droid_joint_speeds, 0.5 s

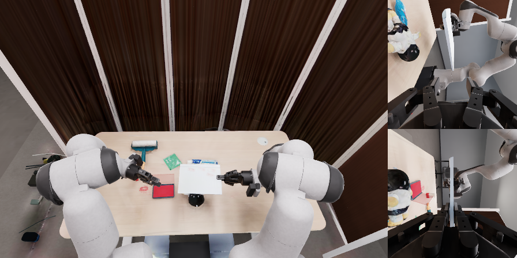R joints -8 20 -15 -140 71 79 63, 396 -156 205, 2 100 -2, 0 2 100, 7. L joints 18 26 1 -125 -51 73 31, 375 159 209, -40 -92 -4, -14 2 99, 49. Camera -105 19 1128, 67 -4 -74, -2 -100 3

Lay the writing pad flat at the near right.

[-0.16, 0.02, -0.15, 0.14, -0.30, -0.04, 0.00, 1.00, 0.00, 0.17, -0.06, 0.38, 0.24, -0.13, 0.30, 0.42]
